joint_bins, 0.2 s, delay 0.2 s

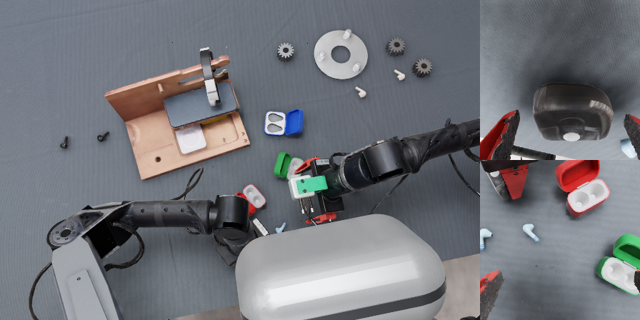R joints 19 135 -41 -27 -62 6, 286 -82 104, 1 50 -86, 100 -2 0, 98. L joints -7 157 -51 23 90 -129, 201 58 25, -23 -11 -97, 42 -91 0, 76. Camera 165 84 1024, 24 -5 -97, -21 -98 0

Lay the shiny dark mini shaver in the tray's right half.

128 128 128 128 128 128 255 128 129 127 128 130 128 89
